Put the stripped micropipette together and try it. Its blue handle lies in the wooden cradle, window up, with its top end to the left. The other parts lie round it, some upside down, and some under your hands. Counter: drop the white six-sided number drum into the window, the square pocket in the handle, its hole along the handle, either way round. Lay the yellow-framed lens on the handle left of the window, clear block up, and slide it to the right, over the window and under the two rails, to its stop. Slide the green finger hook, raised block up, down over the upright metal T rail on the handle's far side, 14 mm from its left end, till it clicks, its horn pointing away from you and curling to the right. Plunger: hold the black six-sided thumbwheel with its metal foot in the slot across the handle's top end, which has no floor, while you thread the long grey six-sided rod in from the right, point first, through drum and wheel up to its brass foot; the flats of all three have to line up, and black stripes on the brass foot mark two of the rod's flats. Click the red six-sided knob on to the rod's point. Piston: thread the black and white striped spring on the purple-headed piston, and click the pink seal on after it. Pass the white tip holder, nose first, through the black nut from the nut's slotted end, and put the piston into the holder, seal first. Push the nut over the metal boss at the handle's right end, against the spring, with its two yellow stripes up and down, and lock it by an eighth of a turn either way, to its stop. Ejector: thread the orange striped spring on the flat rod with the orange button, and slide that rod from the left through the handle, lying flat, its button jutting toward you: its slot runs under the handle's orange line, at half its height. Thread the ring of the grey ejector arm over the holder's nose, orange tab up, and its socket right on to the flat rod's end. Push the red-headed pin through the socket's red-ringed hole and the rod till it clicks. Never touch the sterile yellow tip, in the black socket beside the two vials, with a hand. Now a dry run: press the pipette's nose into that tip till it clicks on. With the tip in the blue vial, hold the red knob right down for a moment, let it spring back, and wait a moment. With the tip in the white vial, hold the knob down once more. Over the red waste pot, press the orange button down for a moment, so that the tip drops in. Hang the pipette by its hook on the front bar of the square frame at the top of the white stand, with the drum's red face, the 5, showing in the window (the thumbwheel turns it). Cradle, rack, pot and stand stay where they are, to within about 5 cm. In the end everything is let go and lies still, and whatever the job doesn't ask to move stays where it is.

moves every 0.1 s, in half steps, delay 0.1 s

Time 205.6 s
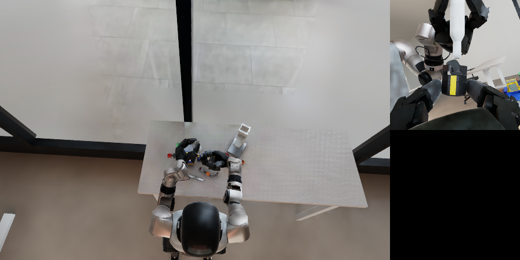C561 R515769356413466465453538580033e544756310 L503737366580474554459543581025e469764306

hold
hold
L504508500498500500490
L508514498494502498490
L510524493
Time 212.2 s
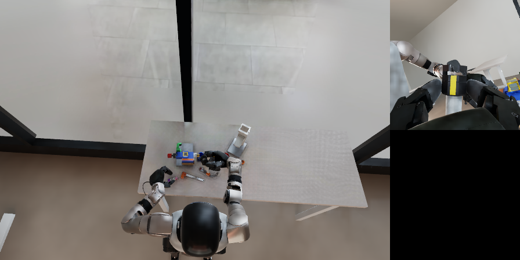C561 R515769356413466465453538580033e544756310 L471798345564574521468500595029e436756286

L470516502499500520500
L474512503501500520500
L474512505501500520500
L476510505501500518500
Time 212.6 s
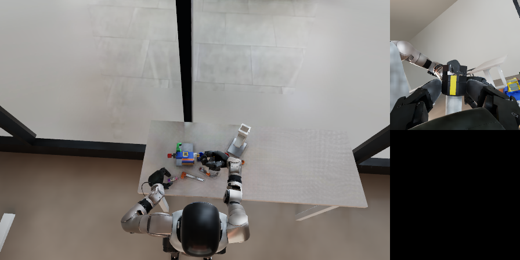C561 R515769356413466465453538580033e544756310 L469802343556581518472499596029e436756287

L476510505501500518500
L478510505501500518500
L480506507503498514500
L482500509502496508500
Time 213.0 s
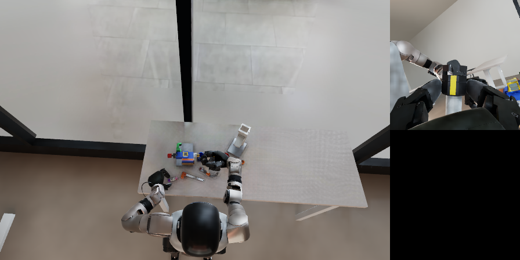C561 R515769356413466465453538580033e544756310 L467805343551585515474498596029e436756288

L482496509504496506500
L482494509504496506500
L485494511504496504500
L484494509504496504500
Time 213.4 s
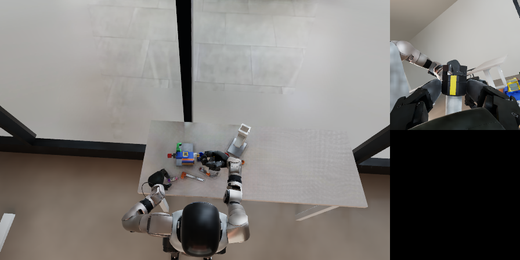C561 R515769356413466465453538580033e544756310 L467805343550585516473498596029e436756288

L486496509
L492496506
L494498502
hold
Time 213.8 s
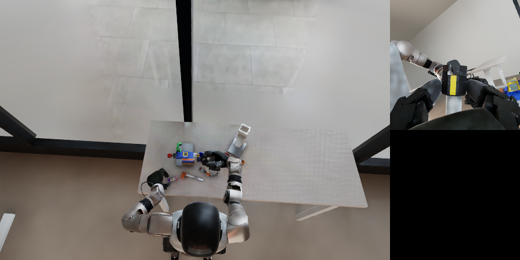C561 R515769356413466465453538580033e544756310 L466804344549586517472496596029e436756288

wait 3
L502508500
L504516502
L504520502
L506516502
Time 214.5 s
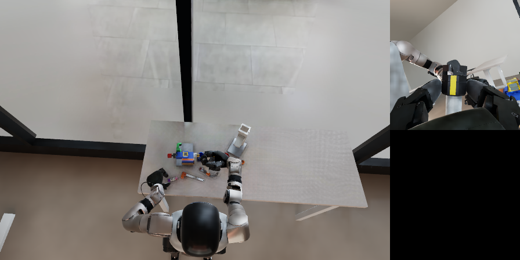C561 R515769356413466465453538580033e544756310 L465806344548586518472496596029e437757288

L506514502
L508514502
L508514502
L508510502
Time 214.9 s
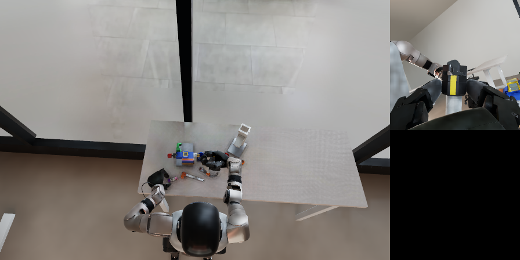C561 R515769356413466465453538580033e544756310 L466808344548586518471496596029e438758288

L508510502
L506506500500500500469
L504504500500500500469
L504502500500500500481
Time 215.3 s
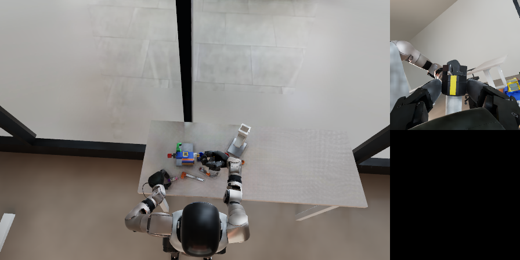C561 R515769356413466465453538580033e544756310 L466809344548586518471495596018e439759288

L506502500498502500490
L506502500498502500490
L506502498498502498490
L504502498
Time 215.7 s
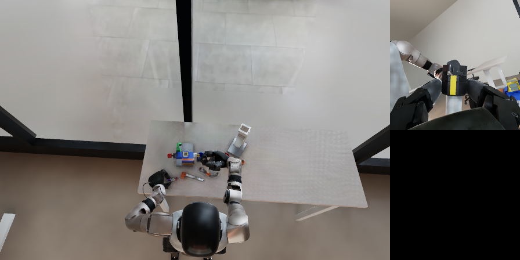C561 R515769356413466465453538580033e544756310 L467809344547586518471495596014e439759289

hold
hold
hold
L502478500504508508490
L502454500511516515490
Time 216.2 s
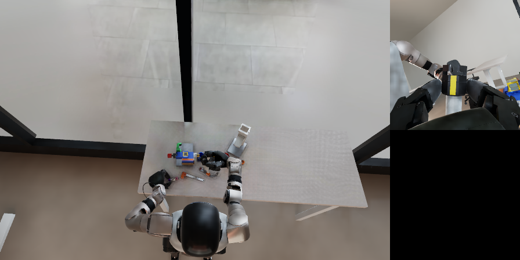C561 R515769356413466465453538580033e544756310 L467809344547586517473496596014e438757289

L506432502517524521490
L510422505521528523490
L514418505521528523490
L516420505521530523490
